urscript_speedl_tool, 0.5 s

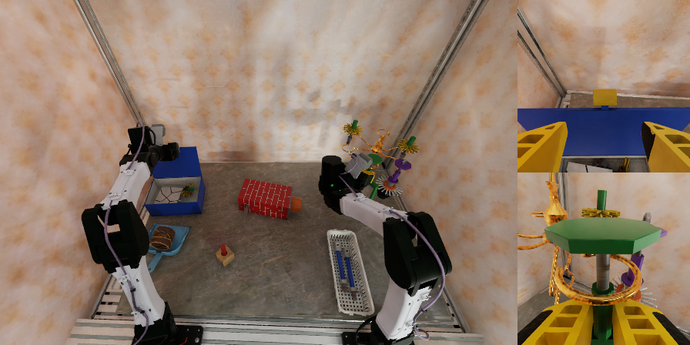R 374 564 533, 91 4 41, 41 -7 -91, 14. L -375 565 675, -4 49 87, 100 0 5, 62. Camera 823, -1 72 69, 100 1 0

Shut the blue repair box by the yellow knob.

speedl(in_tool([-0.019, 0.003, 0.003, 0.00, 0.00, 0.00]), a=5) # right
rq_move(255) # right
speedl(in_tool([0.000, 0.000, 0.000, 0.00, 0.00, 0.00]), a=5) # left
rq_move(83) # left
